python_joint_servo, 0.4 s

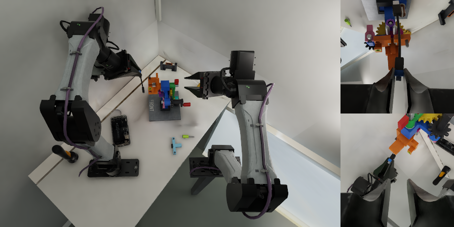R joints -2 50 60 -58 -35 90, 218 -87 280, 57 55 -61, -74 2 -68, 26. L joints -2 88 92 -84 23 -98, 289 97 248, 15 -39 -91, 99 10 12, 13. Camera -192 -8 837, 47 -2 -88, -2 -100 1
right.servo_j([-0.037, 0.881, 1.055, -1.004, -0.610, 1.564])
right.gripper.move(0.026)
left.servo_j([-0.032, 1.536, 1.604, -1.464, 0.400, -1.712])
left.gripper.move(0.013)

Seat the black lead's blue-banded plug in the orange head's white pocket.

left.servo_j([-0.064, 1.633, 1.587, -1.502, 0.372, -1.702])
left.gripper.move(0.000)
